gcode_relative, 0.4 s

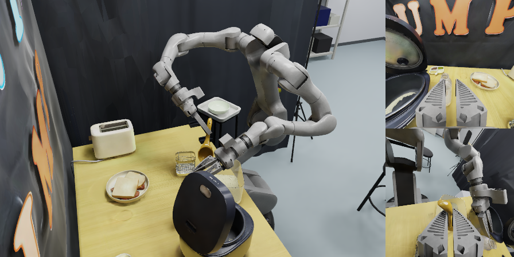R 320 129 271, -44 56 -70, 31 83 47, 13. L 457 341 219, 93 13 -34, 14 -99 -1, 32. Camera 813 1248 1123, -29 -77 -56, -94 35 0

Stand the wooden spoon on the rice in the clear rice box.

T1 G91 G1 X-23.2 Y42.8 Z-3.0 A1.5 B5.3 C2.5 S0.0
T2 G91 G1 X0.0 Y0.0 Z0.0 A0.0 B0.0 C0.0 S34.2
